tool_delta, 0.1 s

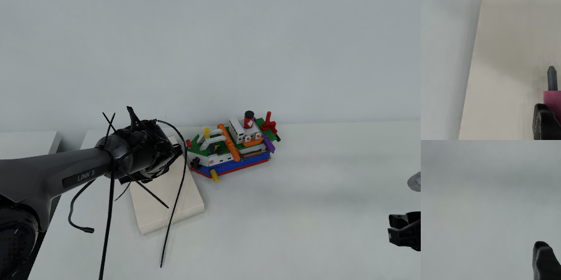R 309 413 197, -5 79 61, 100 0 8, 21. L -154 499 373, -25 86 44, 85 -2 52, 12. Camera 585, -2 73 68, 100 3 0

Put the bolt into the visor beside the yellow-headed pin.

R500500500500500500499 L475532480498498506488
